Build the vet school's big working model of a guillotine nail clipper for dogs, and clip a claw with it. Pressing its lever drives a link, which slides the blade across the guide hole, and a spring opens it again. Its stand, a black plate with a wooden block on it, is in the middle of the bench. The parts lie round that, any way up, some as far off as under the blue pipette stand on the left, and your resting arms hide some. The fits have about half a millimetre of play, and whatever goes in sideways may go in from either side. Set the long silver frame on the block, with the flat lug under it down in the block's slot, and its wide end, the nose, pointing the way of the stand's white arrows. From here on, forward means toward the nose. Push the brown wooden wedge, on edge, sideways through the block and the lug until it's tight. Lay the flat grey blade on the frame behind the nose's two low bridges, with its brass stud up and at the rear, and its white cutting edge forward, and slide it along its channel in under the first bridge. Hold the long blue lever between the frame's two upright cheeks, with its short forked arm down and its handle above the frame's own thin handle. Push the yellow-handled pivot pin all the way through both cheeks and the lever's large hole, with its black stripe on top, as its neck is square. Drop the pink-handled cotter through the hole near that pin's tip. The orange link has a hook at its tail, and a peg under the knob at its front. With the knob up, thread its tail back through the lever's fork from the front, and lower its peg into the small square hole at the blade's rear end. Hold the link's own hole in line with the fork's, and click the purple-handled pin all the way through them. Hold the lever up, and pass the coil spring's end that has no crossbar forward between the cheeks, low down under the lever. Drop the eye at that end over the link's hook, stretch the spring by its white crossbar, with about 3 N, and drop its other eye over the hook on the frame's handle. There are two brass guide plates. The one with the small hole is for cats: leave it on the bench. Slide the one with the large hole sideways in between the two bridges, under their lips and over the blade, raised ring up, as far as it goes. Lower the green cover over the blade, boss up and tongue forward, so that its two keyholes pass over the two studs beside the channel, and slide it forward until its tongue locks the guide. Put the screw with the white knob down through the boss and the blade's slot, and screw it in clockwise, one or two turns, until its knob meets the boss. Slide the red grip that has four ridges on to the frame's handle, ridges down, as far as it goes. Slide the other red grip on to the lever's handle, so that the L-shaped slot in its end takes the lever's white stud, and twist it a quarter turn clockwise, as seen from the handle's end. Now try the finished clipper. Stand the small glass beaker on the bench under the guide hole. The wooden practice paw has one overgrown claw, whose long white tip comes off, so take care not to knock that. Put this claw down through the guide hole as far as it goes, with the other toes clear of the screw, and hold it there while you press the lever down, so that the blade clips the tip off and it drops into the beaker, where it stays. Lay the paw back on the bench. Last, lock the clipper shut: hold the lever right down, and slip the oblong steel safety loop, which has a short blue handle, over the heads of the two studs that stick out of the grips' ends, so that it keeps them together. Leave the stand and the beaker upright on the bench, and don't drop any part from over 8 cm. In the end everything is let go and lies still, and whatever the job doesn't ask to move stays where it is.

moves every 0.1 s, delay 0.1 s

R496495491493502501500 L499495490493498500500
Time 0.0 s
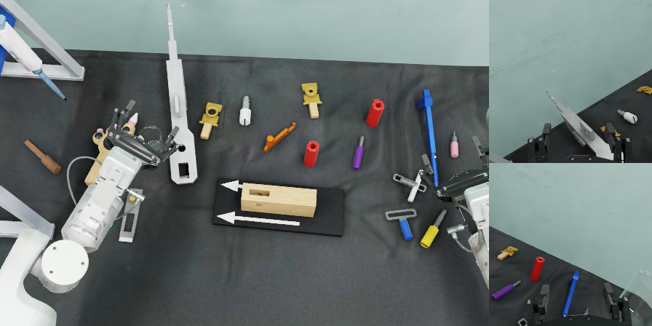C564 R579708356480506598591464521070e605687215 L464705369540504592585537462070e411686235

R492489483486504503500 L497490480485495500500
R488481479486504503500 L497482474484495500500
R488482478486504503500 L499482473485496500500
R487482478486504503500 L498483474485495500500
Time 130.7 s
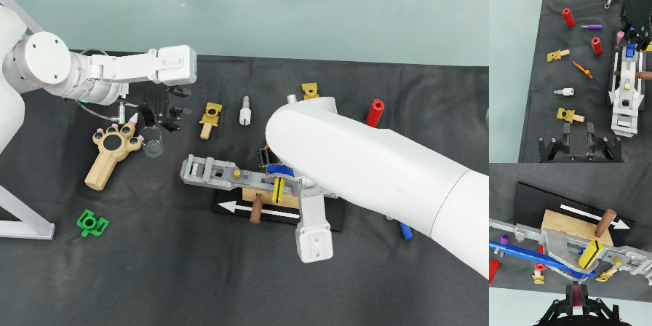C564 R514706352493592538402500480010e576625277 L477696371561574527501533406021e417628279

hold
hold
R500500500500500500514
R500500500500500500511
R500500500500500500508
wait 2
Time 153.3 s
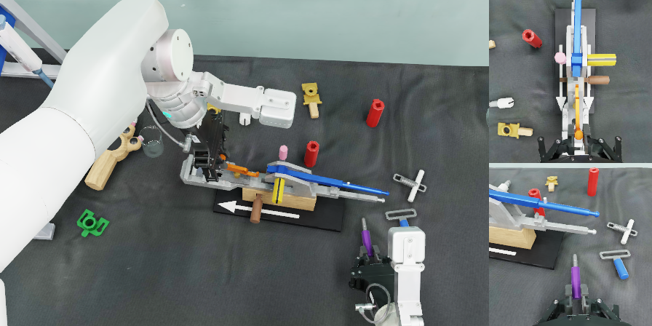C564 R548731323492553584600505506011e619667233 L491710353529596497483501401011e441623287

R490493496500502518490
R491497495499503518490
R491497496500503517490
R489497496501503517490
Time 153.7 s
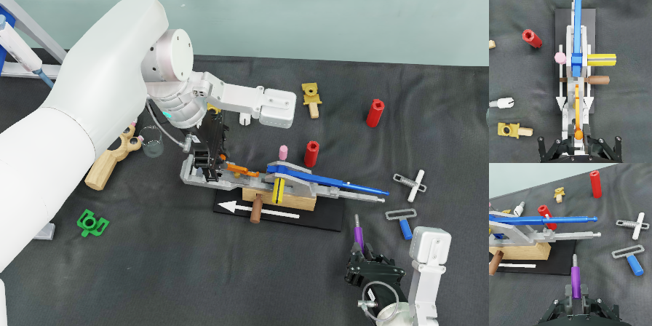C564 R544727323482549585595530503011e620667230 L491710353529596497483501401011e441623287

R490497495501503517490
R490498496500503517490
R490498496501503517490
R488497497501502517490
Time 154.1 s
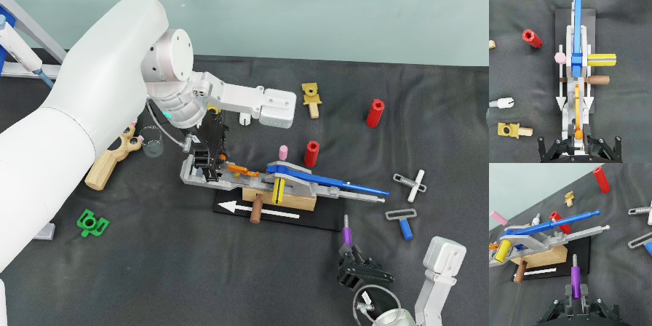C564 R539725322473541587584554500011e620669226 L491710353529596497483501401011e441623287

R486498496501502517490
R484496498501503517490e491516490
R481497497500503518490e488518490
R476496499500503518490
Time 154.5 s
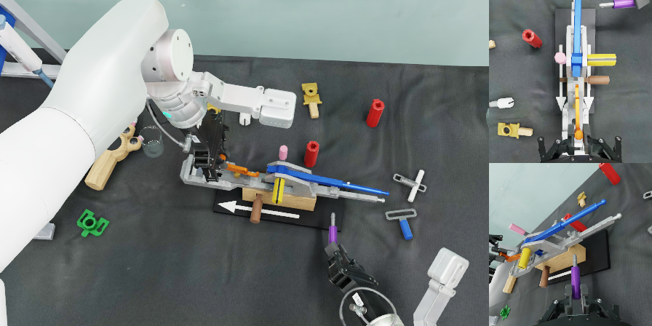C564 R532722321467531589567574499011e617674223 L491710353529596497483501401011e441623287

R473496501500502517490
R470495505501501518490
R471497508501502517490
R482500505500501510490
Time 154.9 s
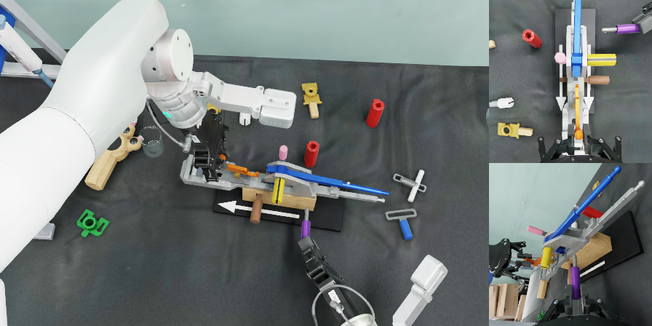C564 R521720323462521590546589499011e610681223 L491710353529596497483501401011e441623287

R484500505500501509490
R485500508500502511490
R484501507500501511490
R491502504500501506490
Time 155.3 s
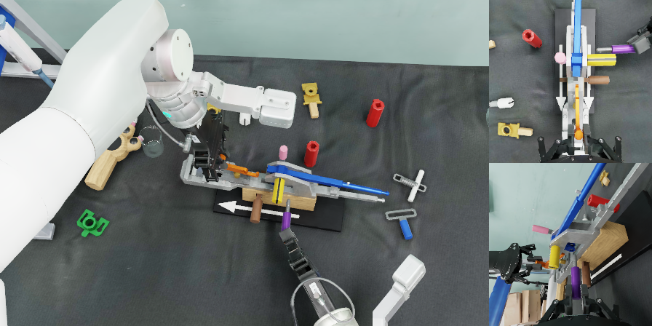C564 R514719326461514591532595499011e603687223 L491710353529596497483501401011e441623287

R493502504499501505490
R492501505500501506490
R492501504500501505490
R493502503499501505490
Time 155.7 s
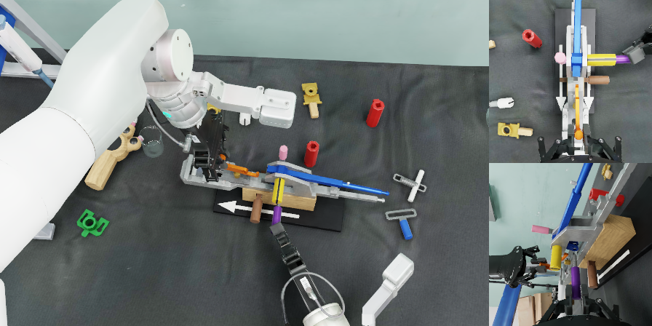C564 R511719328461511592524597499011e599690224 L491710353529596497483501401011e441623287

R494501503500501505490
R494501503500501504490
R494502503500501504490
R496501502e492505496
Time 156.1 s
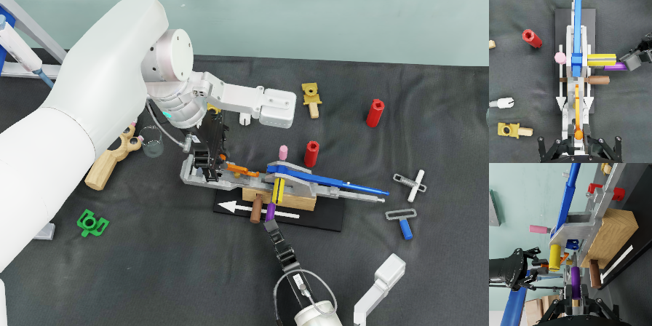C564 R509719330462508592517598499011e595691224 L491710353529596497483501401011e441623287

R498502500
hold
hold
hold
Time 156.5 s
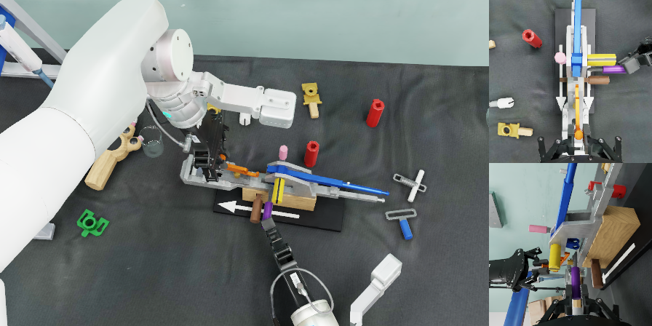C564 R508720330462507592516599499011e593693223 L491710353529596497483501401011e441623287

hold
L502501501499500499490
L503502502497500498490
L503504500
L504504500
L505503499
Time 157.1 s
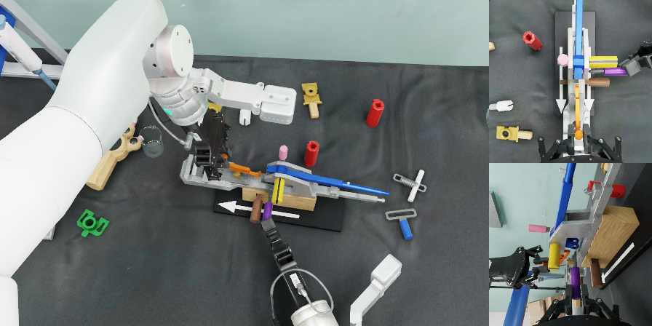C564 R508720330462507592516599499011e593693223 L492710354530595494483499401011e443625287

L505502499
L505502499
L505502499
L505503499e505496500
